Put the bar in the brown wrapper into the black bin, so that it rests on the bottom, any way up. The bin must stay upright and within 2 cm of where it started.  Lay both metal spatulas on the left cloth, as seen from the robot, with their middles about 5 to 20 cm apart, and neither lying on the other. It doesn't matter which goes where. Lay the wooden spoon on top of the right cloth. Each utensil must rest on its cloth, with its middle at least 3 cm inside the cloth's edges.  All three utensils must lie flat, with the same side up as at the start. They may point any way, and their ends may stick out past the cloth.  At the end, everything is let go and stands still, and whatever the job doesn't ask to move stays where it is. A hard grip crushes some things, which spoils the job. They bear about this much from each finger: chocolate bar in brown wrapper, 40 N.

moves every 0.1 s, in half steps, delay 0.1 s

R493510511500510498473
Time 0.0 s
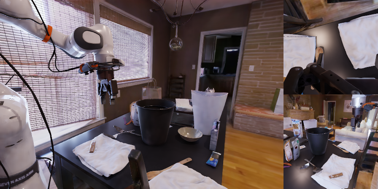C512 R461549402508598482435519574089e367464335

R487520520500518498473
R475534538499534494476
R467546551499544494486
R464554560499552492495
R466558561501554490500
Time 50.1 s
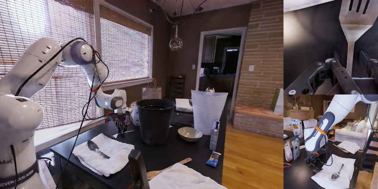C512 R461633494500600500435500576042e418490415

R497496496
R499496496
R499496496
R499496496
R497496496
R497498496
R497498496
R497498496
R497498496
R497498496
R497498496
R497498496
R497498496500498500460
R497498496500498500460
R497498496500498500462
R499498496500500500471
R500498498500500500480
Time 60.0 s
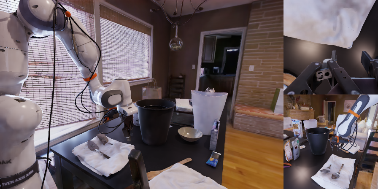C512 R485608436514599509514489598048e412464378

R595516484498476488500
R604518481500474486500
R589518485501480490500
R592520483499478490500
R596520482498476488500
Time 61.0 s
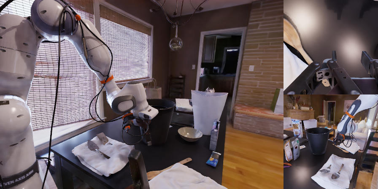C512 R512607426524596514487489599048e423468379

R591522483499480490500
R594524480498480488500
R598526482498478488500
R606526481500474486500
R591526483500480488500
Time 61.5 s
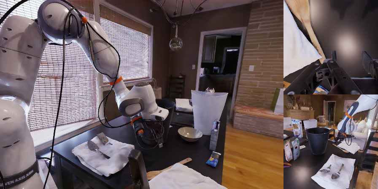C512 R526607421528595516472492596048e431471377

R594532482500480488500
R597538484498480486500
R601542488498478486500
R590542491498482488500
R578552497499484490500
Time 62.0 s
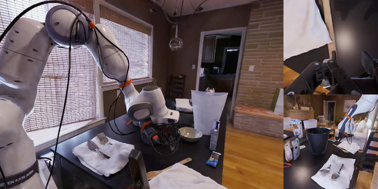C512 R540608416533592519460496592048e439475374

R567556505499486492500
R558558508501488492500
R552556509501490494500
R546552508501490494500
R543546504499492494500
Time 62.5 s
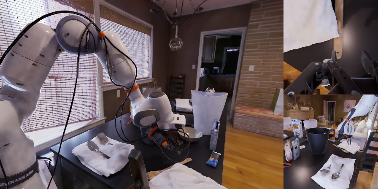C512 R547614416535591521454498589048e447481372

R539542505499494494500
R537540505499494496500
R535540503499494496500
R535540503499494496500
R531536502499496496500
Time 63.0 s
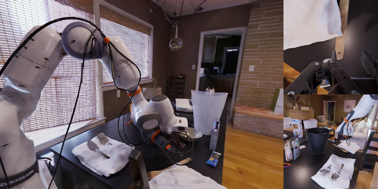C512 R550617416536591521451499587048e450484372

R526532500
R522528501
R520524499
R520524499
R518524499
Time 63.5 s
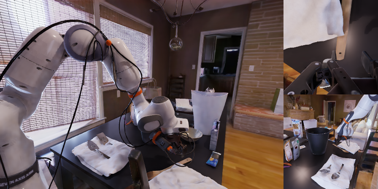C512 R552618416537591521450500587048e452486373

R516522500
R512518500
R508510501
R504502501
R500496502
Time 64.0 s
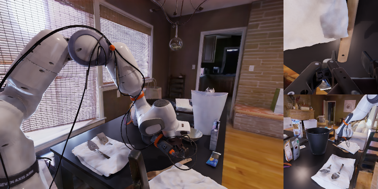C512 R554622416537590521450500586048e454489373

R496492501
R496494501
R494496499
R493496497
R493496497
R493496497
R493496497
R493496497
R493496497
R493496497
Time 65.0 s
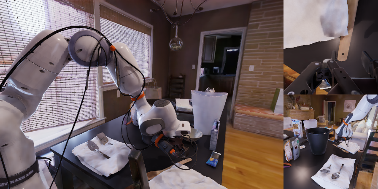C512 R555622417538590522449500586048e454489373

R493498497
R495500497
R496500499
hold
hold
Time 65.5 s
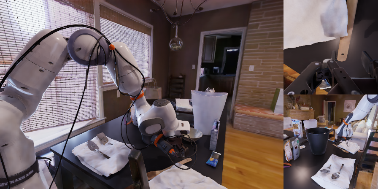C512 R554621416538590522449500586048e454489372

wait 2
R504506501
R508510503
R511512505
R513518506
R517522508
R520524509
R524528511
R528530512
R530530514502500500500
R530530514
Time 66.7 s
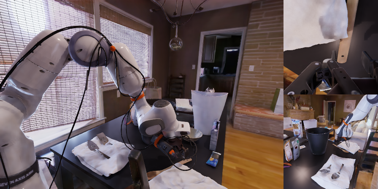C512 R554623417537590522449500586048e455490373

R531532516
R530530514
R531532516
R531532516
R529532516
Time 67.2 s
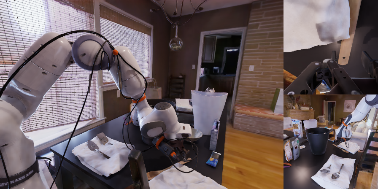C512 R556625417537590522450500586048e457492373

R526532514
R524534515
R522532513
R522532513
R520530513
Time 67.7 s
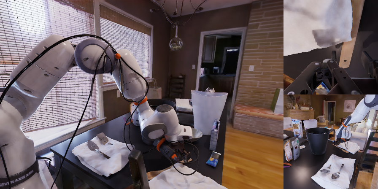C512 R557628418537590522450499587048e458495373

R520528513
R520528511
R520528511
R520528511
R522528513
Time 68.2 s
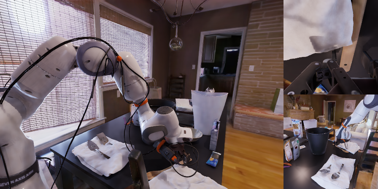C512 R557631418536591522450499587048e459496374

R522528511
R522528511
R522528511
R522524511
R522522511
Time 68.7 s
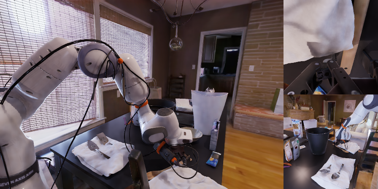C512 R557633418536591522450499587048e460498374

R520522511
R520522511
R520522511
R518522512
R500500500500500500500
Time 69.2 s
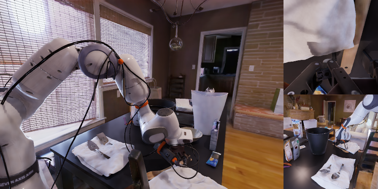C512 R558633418537590522449500586048e460498374

R500500500500500500500
R495498497
R495498497
R495498497
R495498497
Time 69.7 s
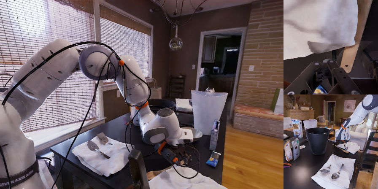C512 R559633419537590522449500586048e461499374

R495498497
R495498497
R495498497
R495498497500500502460
R493498497500500502460
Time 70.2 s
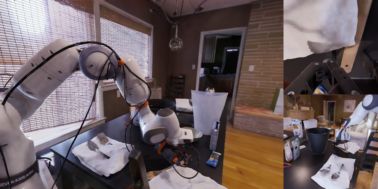C512 R559633419537590522449500586046e461499374

R494498499500500502460
R490500503500500502465
R487500508500498502474
R487500508500498502477
R489500506498498502477
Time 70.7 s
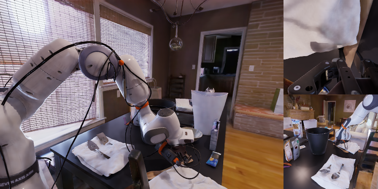C512 R560632418538590522450500586023e461499373

R490500501498500502477
R480498513
R469494527
R456492543
R449490550
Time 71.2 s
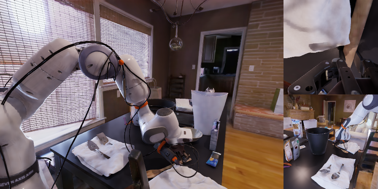C512 R558632421537590523449499586023e460499374

R456462533
R500500500500500500490
R500500500
R515500490
R516500488
